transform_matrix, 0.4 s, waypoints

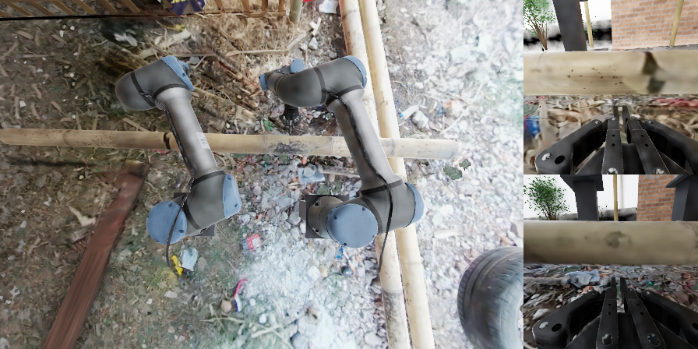R 412 -147 99, -100 3 -9, 3 100 -4, 9. L 437 436 89, -98 1 -22, 3 100 -5, 8. Camera 88 -20 1159, 9 2 -100, 1 -100 -2
right matrix: -0.091 0.032 -0.995 0.412 0.040 0.999 0.028 -0.147 0.995 -0.037 -0.092 0.099; gripper: 0.009
left matrix: -0.216 0.025 -0.976 0.437 0.054 0.998 0.014 0.436 0.975 -0.050 -0.217 0.089; gripper: 0.008

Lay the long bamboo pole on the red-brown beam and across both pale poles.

right matrix: -0.009 0.031 -0.999 0.370 0.036 0.999 0.031 -0.145 0.999 -0.035 -0.011 0.085; gripper: 0.008
left matrix: -0.173 0.024 -0.985 0.399 0.048 0.999 0.016 0.437 0.984 -0.044 -0.174 0.070; gripper: 0.009
